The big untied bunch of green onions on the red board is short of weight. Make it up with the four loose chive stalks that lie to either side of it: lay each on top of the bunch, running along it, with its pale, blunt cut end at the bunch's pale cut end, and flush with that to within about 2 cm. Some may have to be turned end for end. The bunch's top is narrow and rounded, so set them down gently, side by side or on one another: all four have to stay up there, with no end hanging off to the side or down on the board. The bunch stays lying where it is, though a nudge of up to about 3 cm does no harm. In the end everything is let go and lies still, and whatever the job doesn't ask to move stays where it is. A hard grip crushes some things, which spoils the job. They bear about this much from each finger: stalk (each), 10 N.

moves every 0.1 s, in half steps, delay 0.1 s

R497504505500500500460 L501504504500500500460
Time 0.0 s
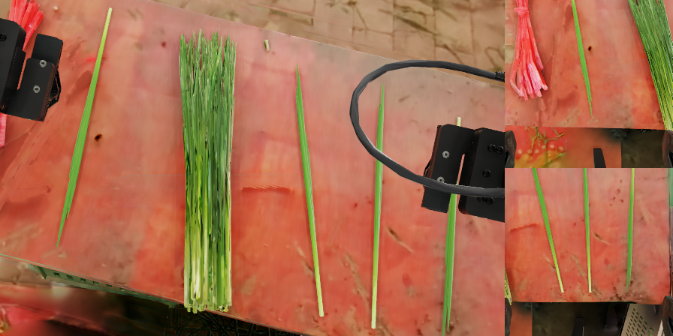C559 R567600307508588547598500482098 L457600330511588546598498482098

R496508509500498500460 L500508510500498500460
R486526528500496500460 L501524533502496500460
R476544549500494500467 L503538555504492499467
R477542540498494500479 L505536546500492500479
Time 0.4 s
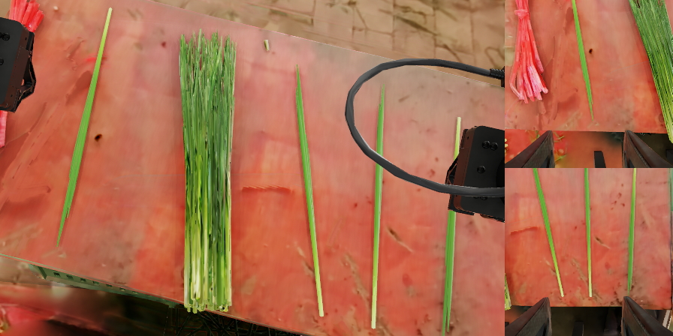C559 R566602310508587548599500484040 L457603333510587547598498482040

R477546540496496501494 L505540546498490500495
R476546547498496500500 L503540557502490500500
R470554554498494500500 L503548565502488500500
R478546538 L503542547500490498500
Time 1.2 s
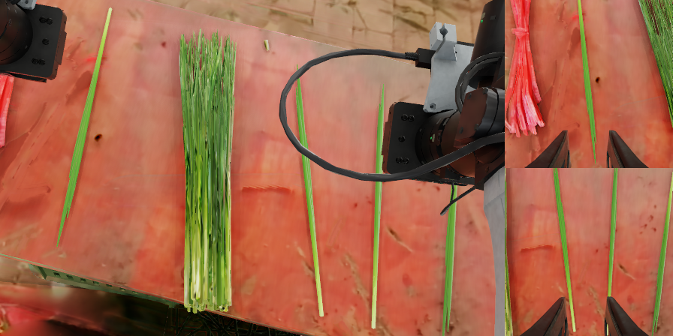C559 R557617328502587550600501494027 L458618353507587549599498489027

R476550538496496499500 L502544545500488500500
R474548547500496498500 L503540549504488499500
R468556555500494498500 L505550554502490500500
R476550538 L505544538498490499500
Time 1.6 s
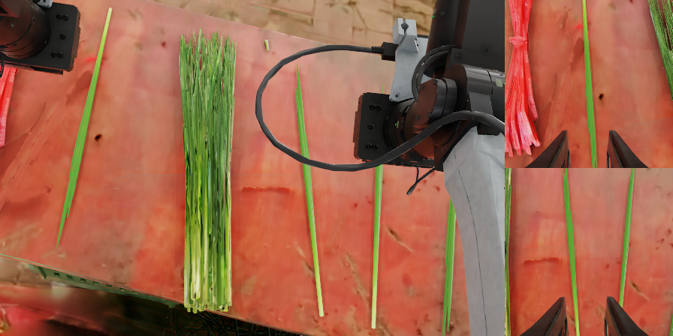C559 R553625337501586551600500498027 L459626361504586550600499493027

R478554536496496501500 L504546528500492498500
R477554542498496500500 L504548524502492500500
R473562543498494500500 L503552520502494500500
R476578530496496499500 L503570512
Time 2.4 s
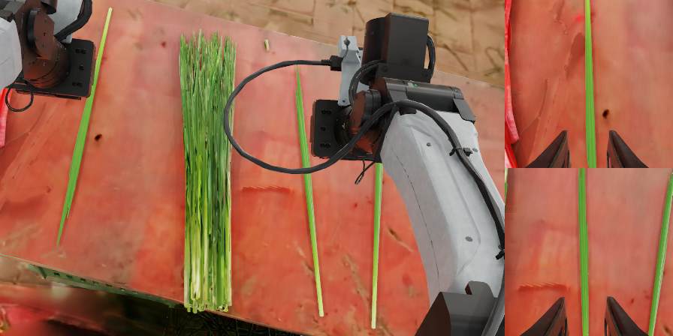C559 R548643347498587550600500503027 L459644365503586550600499496027

R495560497 L502552501
R496564491494500499500 L503556497
R495554497 L503546503
R495554497 L503546503
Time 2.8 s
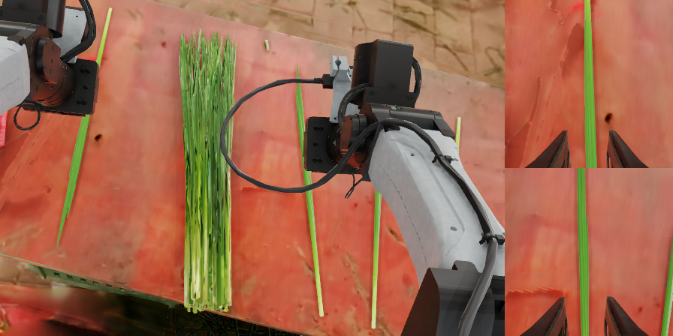C559 R547652347498586551600500504027 L459653365503586551600499496027

R497548495 L502540500
R497540495 L502532501
R495534497 L503526503
R495532497 L503524503
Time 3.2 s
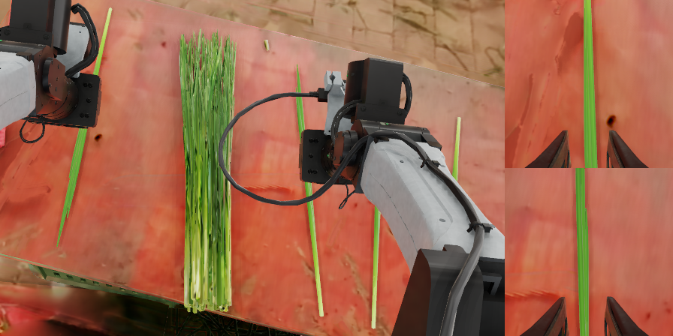C559 R547659347498586550600500504027 L459659365503586550600499496027

R497532495 L503522503
R497530495 L503520503
R495526497 L503520503
R495524497 L503518503
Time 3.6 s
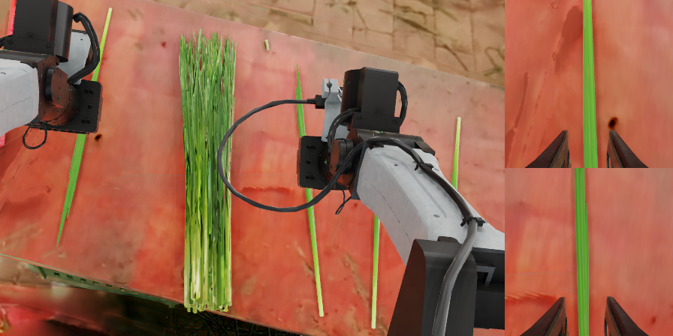C559 R547662347498587550600500504027 L459662365503586550600499496027

R495524497 L503516503
R495518497 L503510503
R497516497 L503506503
R495512497 L503504503
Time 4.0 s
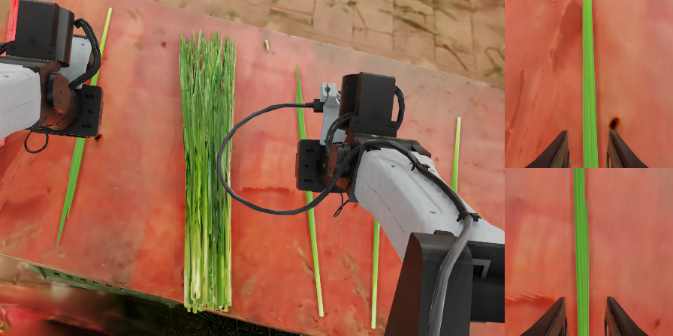C559 R547663347498587550600500504027 L459664365503587550600499496027

R495510497 L503504505
R495510497 L503504505
R495510497 L503504503
R497510497
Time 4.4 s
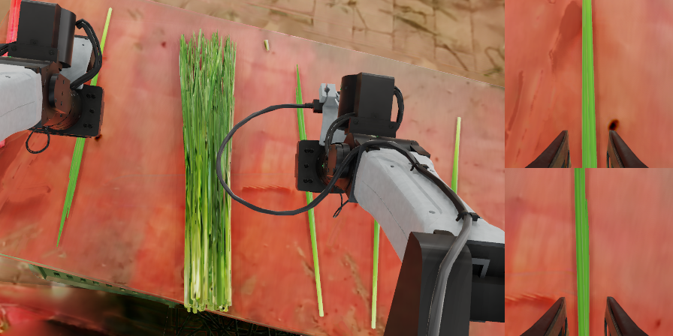C559 R547664347498587550600500504027 L459664365503586550600499497027

R500506498
hold
hold
hold
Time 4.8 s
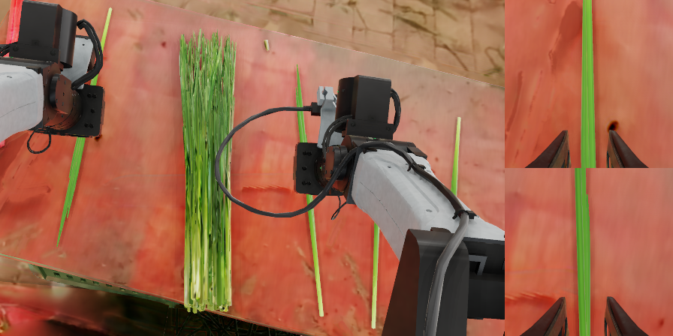C559 R547665347498587549600500504027 L459664365502586550600499498027

R499502502 L498502500
R497506505 L496504501
R495520505500498500500 L495512503
R497532505 L492522502498498500500
R498544499 L492532500
R499546496 L491536498
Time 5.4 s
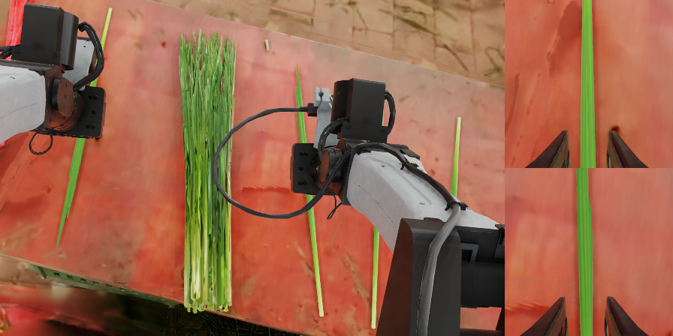C559 R546669348498586550600500504027 L459668366502586551600499498027

R499534494 L493528497
R499528496 L494524499
R500522498 L494522501
R500522498 L494522499
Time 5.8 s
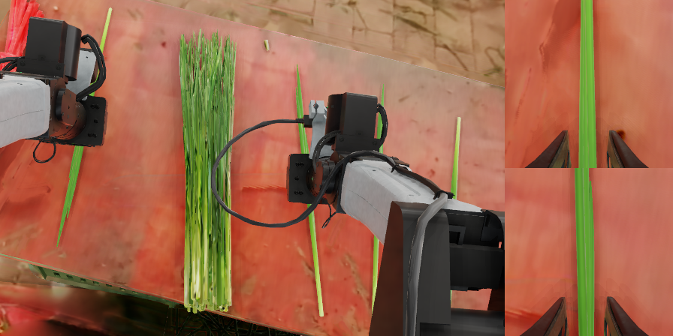C559 R546674348498587550600500504027 L459672366502586550600499498027

R499520496 L495518497
R499514496 L495516497
R500510498 L496514499
R499510496 L494518499
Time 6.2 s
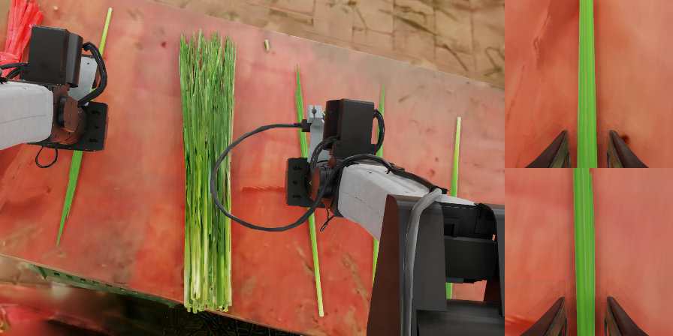C559 R546676348498587550600500504027 L459675366502586550600499498027

R499510496 L494514499
R499510494 L495512497
R499510494 L494514493
R499510494 L494514493
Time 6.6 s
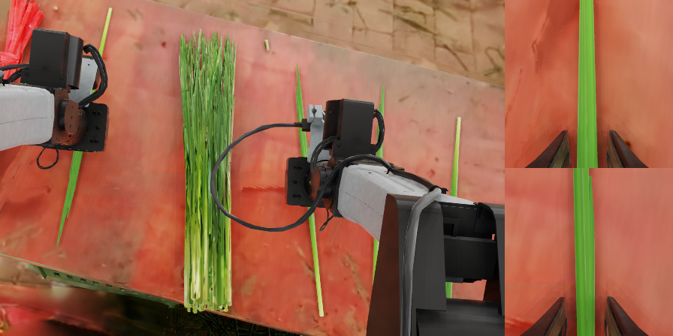C559 R546676348498586550600500504027 L459676367502586551600499498027

R499510494 L494514491
R499510494 L496514491
R499510494 L496514491
R501510494496498501483 L494514491
R501510494496498501483 L496514491
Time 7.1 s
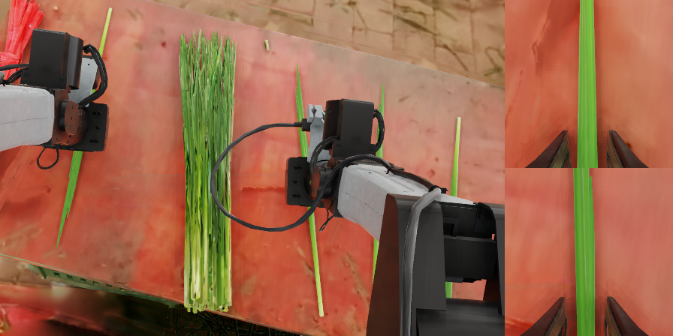C559 R546676349498586551600500504022 L459676367502586552600499498027

R503508493498500500492 L496514491
R506508492 L496512491
R506508492 L496512493
R504508493 L496512493
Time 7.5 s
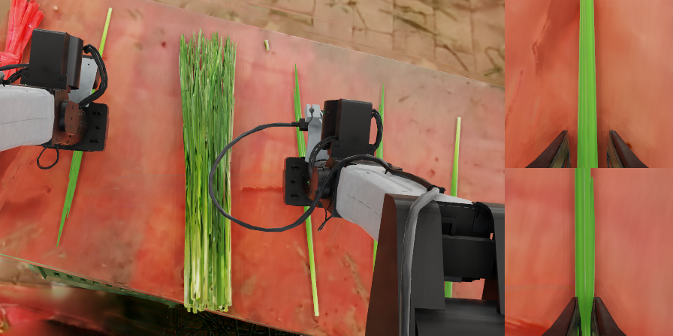C559 R545676349497586551600501505011 L459676367502585552600499498027

R504508493 L496512493496500499482
R504508493 L496512493496500499482
R504508493 L496508491496500499492
R503508493 L498508490
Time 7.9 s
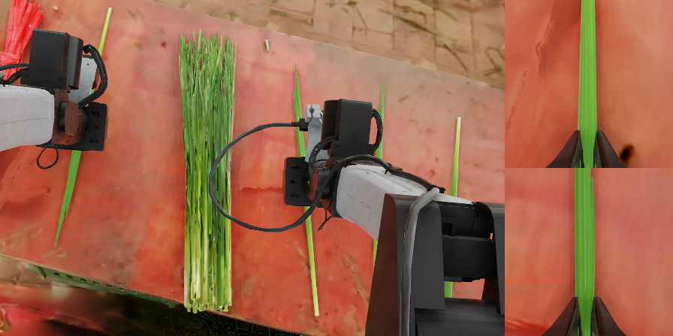C559 R545676349497586551600501505010 L459676367501585552600500498011

R503508493 L498508490
R504508493 L498508490
R504508493 L498508490
R504508493 L498508490
R504508493 L498508490
R504508493 L498508490
R503508493 L498508490
R503508493 L498508490
R504508493 L498508490
R504508493 L498508490
R504508493 L498508490
R504508493 L498508490
R504508493 L498508490
R503508493 L498508490
R503508493 L498508490
R504508493 L498508490
R504508493 L498508490
R503494495 L498508490
R503480497501500498500 L498508490
R505464503506500499500 L498508490
R506448509512500497500 L498508490
R506420509512500497500 L498508490
R504392509512500497500 L498508490
R503358522516500498500 L498508490
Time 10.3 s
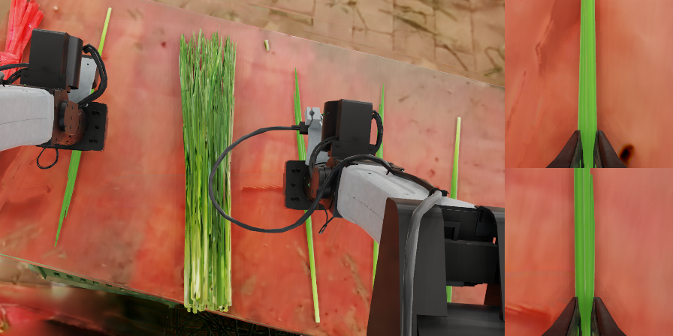C559 R545676345497589546600501505011 L459676367502585552600499498011

R504360544526500498500 L498508490
R502342553531500499500 L498508490
R477348540522500499500 L498508490
R453342536520500499500 L498508490
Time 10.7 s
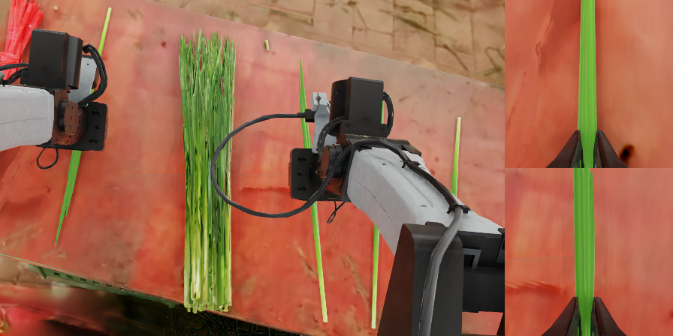C559 R545666344497590543600501505011 L459676367502585552600499498011

R456362541527500500500 L498508490
R447386537525502500500 L498508490
R438408527516506500500 L498508490
R423416524515506501500 L498508490
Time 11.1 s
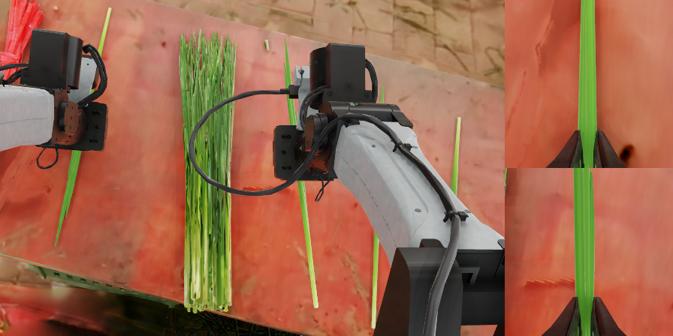C559 R536656345498591541600499507010 L459676367502585552600499498011

R416424528513506503500 L498508490
R419438523509508504500 L498508490
R419450523507510504500 L498508490
R417450522507510504500 L498508490
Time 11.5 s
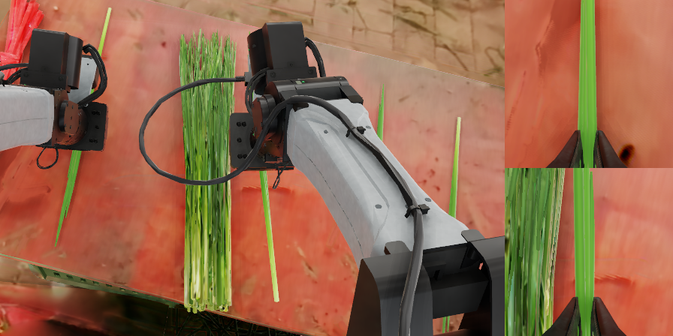C559 R523653345498592539600498509010 L459676367502585552600499498011

R421448523509510504500 L498508490
R430446525512510506500 L498508490
R454448525514510505500 L498508490
R465454525512508506500 L498508490
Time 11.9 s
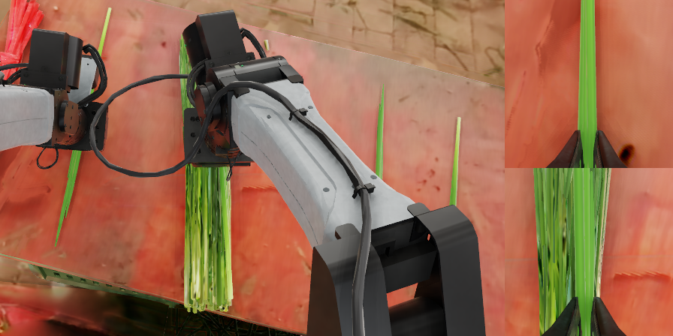C559 R510653345500594535600498507010 L459676367502585552600499498011

R468462522512508506500 L498508490
R472460523514506505500 L498508490
R480466521514504507500 L498508490
R489468523516504507500 L498508490
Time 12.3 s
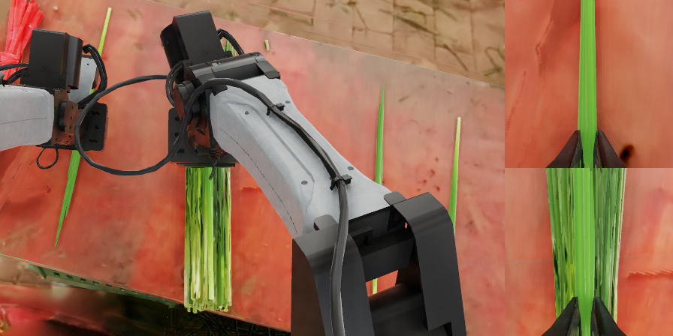C559 R507654344501594534600497506010 L459676367502585552600499498011

R491472523516504507500 L498508490
R495480515511504504500 L498508490
R498488509509502504500 L498508490
R496484511509502504500 L498508490
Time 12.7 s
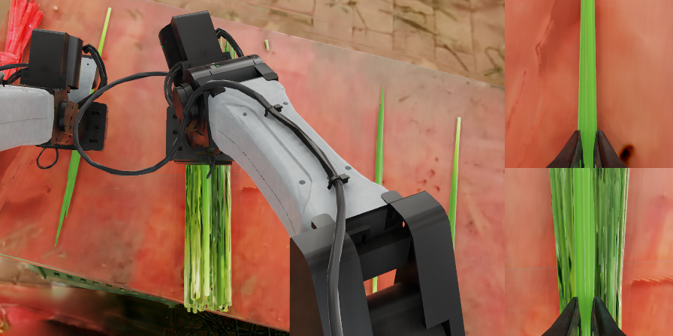C559 R506655346500593537600498505010 L459676367502585552600499498011

R496486509507502503500 L498508490
R494484512509502504500 L498508490
R494482512509502504500 L498508490
R496478511509502504500 L498508490
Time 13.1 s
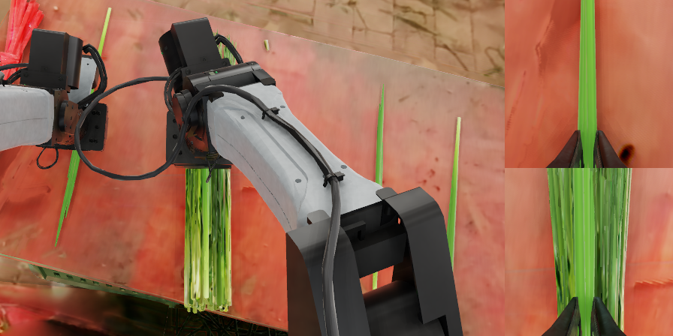C559 R507657346500593536600498505010 L459676367502585552600499498011

R496474511509502504500 L498508490
R496472511509502504500 L498508490
R496472511509502504500 L498508490
R494470512509502504500 L498508490
R496472511509502504500 L498508490
R496472509507502503500 L498508490
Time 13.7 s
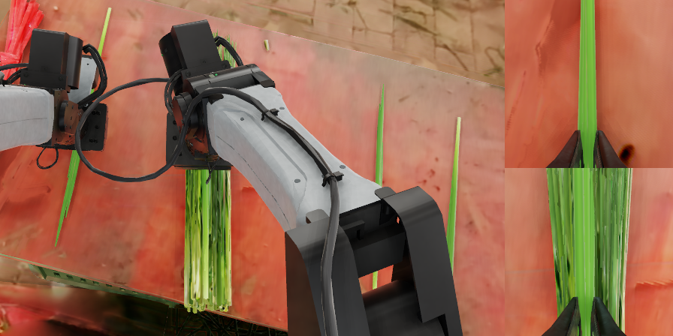C559 R506657346500593537600499505010 L459676367502585552600499498011

R498474509507500503500 L498508490
R497474507507500503500 L498508490
R497474507507500503500 L498508490
R497476507507500503500 L498508490
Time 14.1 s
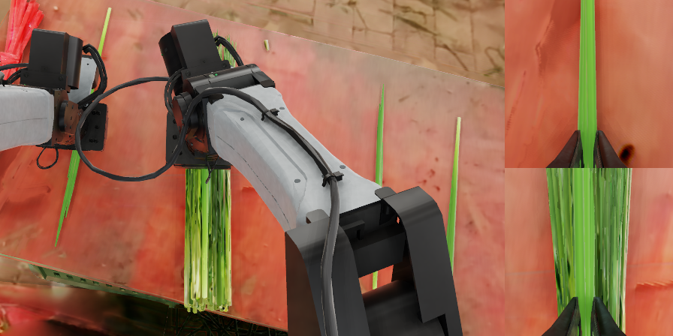C559 R506657347500593537600499504010 L459676367502585552600499498011

R497480507 L498508490
R497488505 L498508490
R499494502 L498508490
L498508490
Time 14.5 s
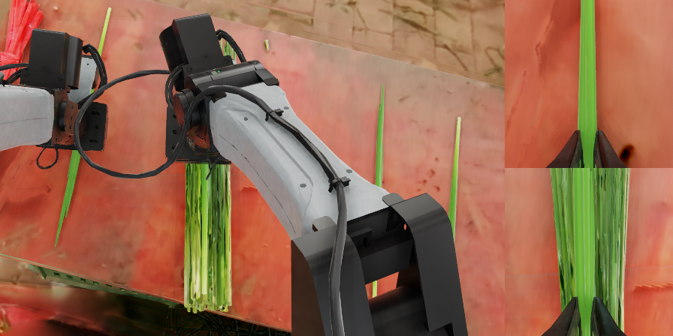C559 R506654347499592540600500504010 L459676367502585552600499498011

L498508490
R498504500 L498508490
R498506500 L498508490
R498520500 L498508490
R500530498 L498508490
R502538491 L498508490
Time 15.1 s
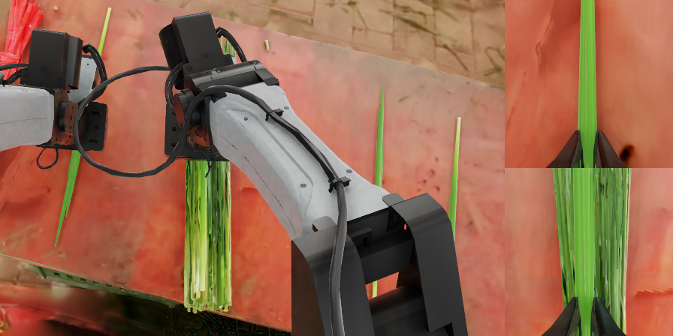C559 R505654349498591542600501504010 L459676367502585552600499498011

R506548482491500496500 L498508490
R506554480489500496500 L498508490
R506554482491500496500 L498508490
R506558480488500494500 L498508490
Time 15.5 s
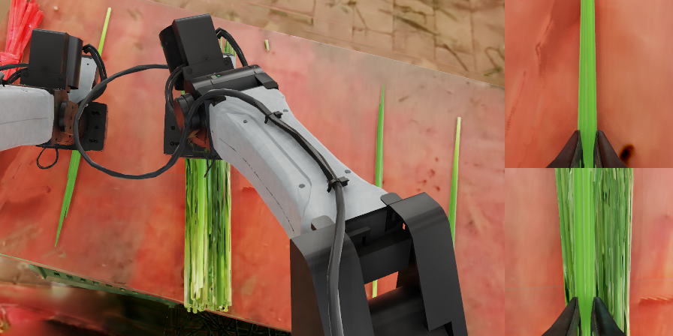C559 R505655350497589545600502504010 L459676367502585552600499498011

R507558478486500495500 L498508490
R508558480488500494500 L498508490
R507562478486498495500 L498508490
R507560478486498495500 L498508490
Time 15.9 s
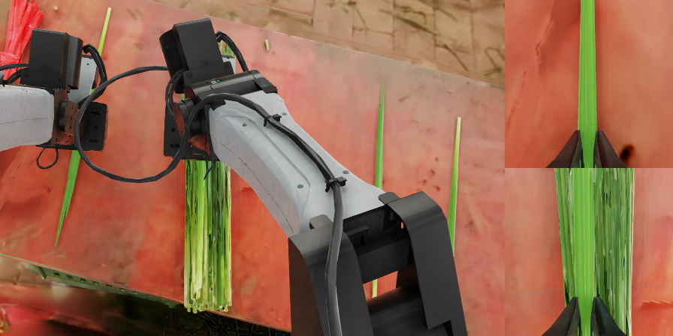C559 R505656350497589545600502504010 L459676367502585552600499498011

R507556478486498495500 L498508490
R507554478486498495500 L498508490
R507552478486498495500 L498508490
R505552478486498495500 L498508490
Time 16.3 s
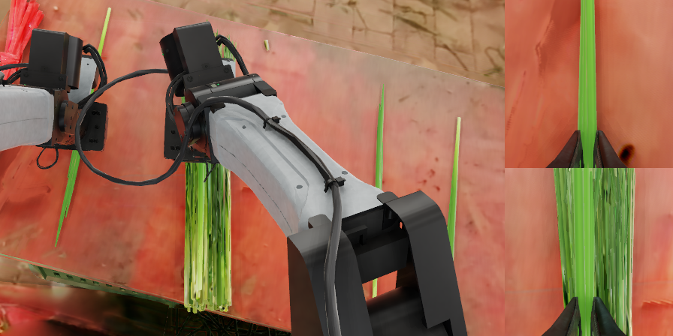C559 R505657350497589545600502504010 L459676367502585552600499498011

R505552478486498495500 L498508490
R504544483486500495500 L498508490
R501534487491500496500 L498508490
R500518492 L498508490
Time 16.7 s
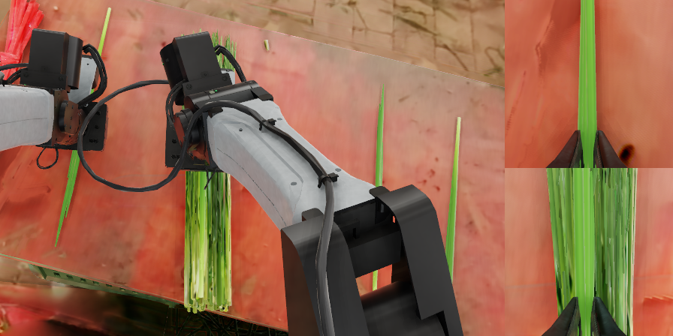C559 R506661348498591542600500504010 L459676367502585552600499498011

R501508496 L498508490
L498508490
L498508490
L498508490
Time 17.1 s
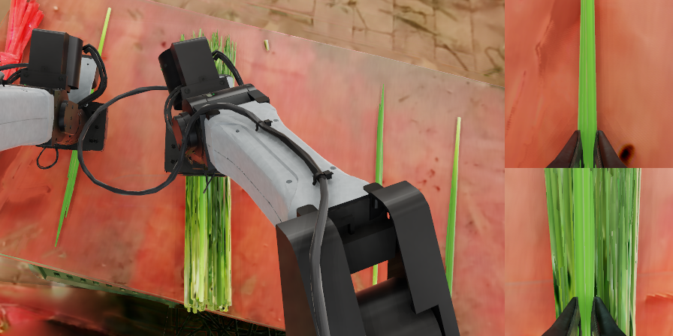C559 R506663347499591540600500504010 L459676367502585552600499498011

L498508490
L498508490
R500500500500500500510 L498508490
R500500500500500500510 L498508490
R500498500500500500506 L498508490
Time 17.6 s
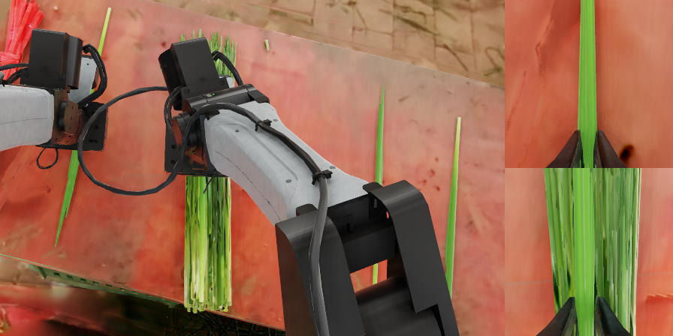C559 R506663347499592540600500504020 L459676367502585552600499498011

L498508490
L498508490
L498508490
R500492502 L499492494498500500500
R499484502502500501500 L497476497502500500500
R497466507509500504500 L498462500506500499500
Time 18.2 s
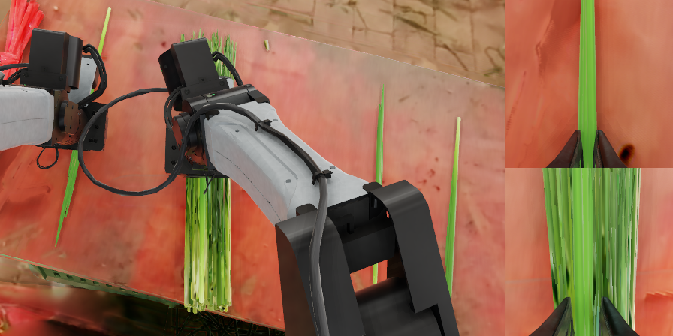C559 R506663347499592539600499504020 L459676367502585552600499498011

R496448511514500507500 L497446507510500500500
R494426512518500508500 L499416506512500499500
R495404514525500511500 L501386512512500499500
R494382512523496509522 L501350522518504498500
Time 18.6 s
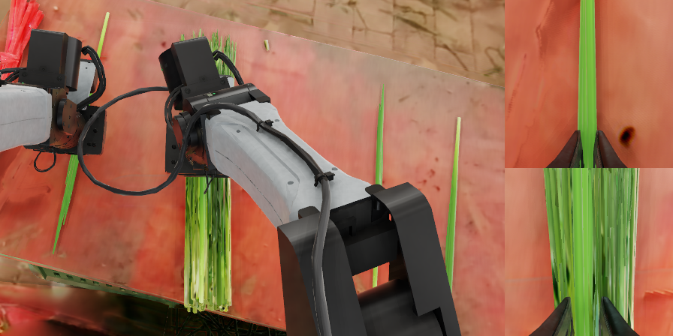C559 R506660347498591542600500504020 L458675362501589545600500498011

R496402509518496508522 L502358543526504498500
R494396512516494507510 L504340551530508497500
R492390510516482507500 L508342535524522498500
R491398514518484508500 L508362535526520498500
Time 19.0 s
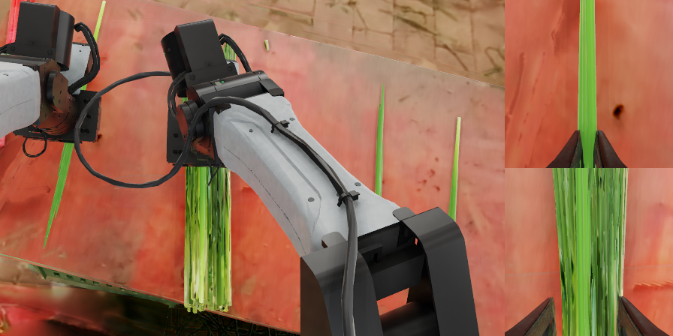C559 R506651346498591542600500506041 L458663361503590543600499496011

R486392511521474510500 L512354534530530497500
R486412503516464508500 L517376519524540496500
R485426499516452508500 L520386514524552496500
R487436499519446510500 L524398513526558496500
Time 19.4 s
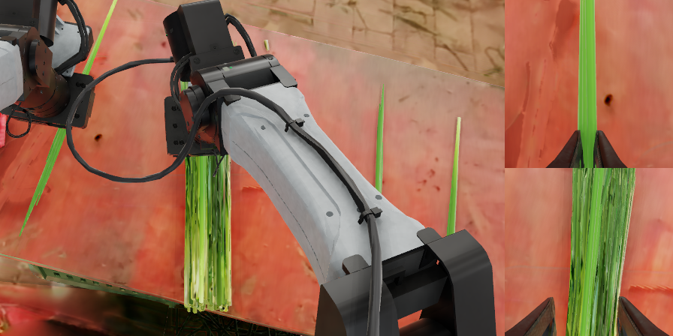C559 R505644346492589545599500517041 L459655361509590543599497485011

R488446494519444510500 L525408511524562496500
R489458486516442508500 L527414508524564496500
R488468482512440507500 L525416511526564496500
R488468482512440509500 L525422509526566496500
